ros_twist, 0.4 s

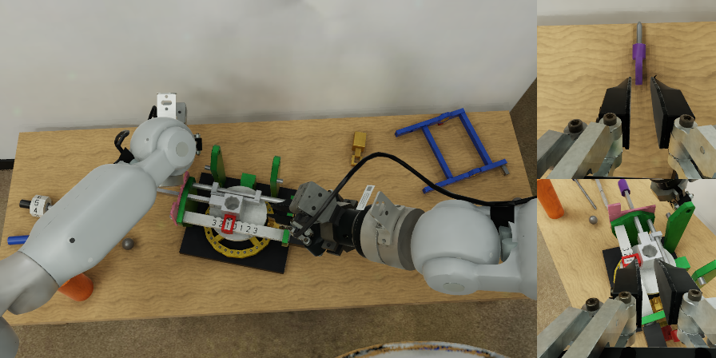R 408 18 467, 41 66 -63, 86 -51 3, 17. L 652 189 255, 50 2 -87, -3 -100 -3, 18. Camera 129 45 1214, 41 -3 -91, -6 -100 0

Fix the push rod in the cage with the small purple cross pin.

right_twist: {linear: {x: 0.000, y: 0.000, z: 0.000}, angular: {x: 0.00, y: 0.00, z: 0.00}}
right_gripper: {position: 0.018}
left_twist: {linear: {x: 0.017, y: 0.005, z: -0.022}, angular: {x: 0.01, y: 0.00, z: -0.01}}
left_gripper: {position: 0.017}
